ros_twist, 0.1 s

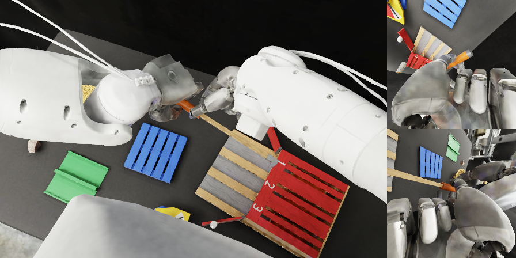R 461 72 230, -48 49 -73, -77 16 61, 37, tips -46 -74 196, -44 -119 195, -21 -78 98, -2 -81 93, 17 -87 81. L 467 109 230, 16 2 -99, 96 -23 15, 15, tips -41 87 192, -41 111 191, -19 78 100, 0 81 94, 19 84 83. Camera 197 -11 842, 34 12 -93, 34 -94 0

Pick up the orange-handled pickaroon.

right_twist: {linear: {x: -0.006, y: 0.014, z: -0.012}, angular: {x: 0.00, y: 0.00, z: 0.00}}
right_gripper: {position: 0.040}
right_thumb: {thumb_x: 0.000, thumb_y: 0.000, thumb_z: 0.000}
right_index: {index_x: 0.000, index_y: 0.000, index_z: 0.000}
right_middle: {middle_x: 0.000, middle_y: 0.000, middle_z: 0.000}
right_ring: {ring_x: 0.000, ring_y: 0.000, ring_z: 0.000}
right_little: {little_x: 0.000, little_y: 0.000, little_z: 0.000}
left_twist: {linear: {x: 0.000, y: 0.000, z: 0.000}, angular: {x: 0.00, y: 0.00, z: 0.00}}
left_gripper: {position: 0.000}
left_thumb: {thumb_x: 0.000, thumb_y: 0.000, thumb_z: 0.000}
left_index: {index_x: 0.000, index_y: 0.000, index_z: 0.000}
left_middle: {middle_x: 0.000, middle_y: 0.000, middle_z: 0.000}
left_ring: {ring_x: 0.000, ring_y: 0.000, ring_z: 0.000}
left_little: {little_x: 0.000, little_y: 0.000, little_z: 0.000}
